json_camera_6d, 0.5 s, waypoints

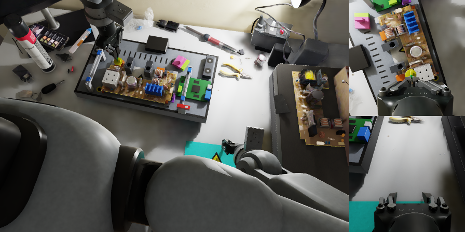R 205 87 887, 6 -13 99, 99 13 -5, 59. L -186 -188 847, -1 39 92, -53 78 -34, 4. Camera 865, 0 -40 -92
{"right": {"position": [0.205, 0.087, 0.887], "rotation": [0.118, -0.984, -0.135, 0.991, 0.126, -0.047], "gripper": 0.059}, "left": {"position": [-0.186, -0.188, 0.847], "rotation": [0.850, 0.487, -0.200, -0.526, 0.781, -0.336], "gripper": 0.004}}

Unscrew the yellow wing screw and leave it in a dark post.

{"right": {"position": [0.206, 0.088, 0.887], "rotation": [0.118, -0.984, -0.135, 0.991, 0.126, -0.047], "gripper": 0.060}, "left": {"position": [-0.167, -0.201, 0.854], "rotation": [0.774, 0.581, -0.250, -0.633, 0.711, -0.306], "gripper": 0.000}}
